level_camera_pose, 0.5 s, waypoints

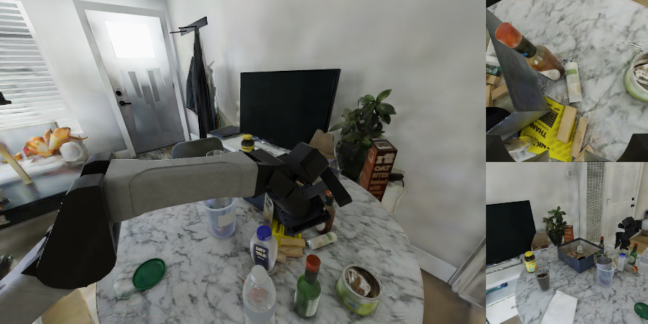R 113 371 352, 49 79 37, 19 32 -93, 40. Camera 511, -2 45 89, 100 5 0
R528593338549579537519532407040

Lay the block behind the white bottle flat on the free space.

R527599336544583534515530406040
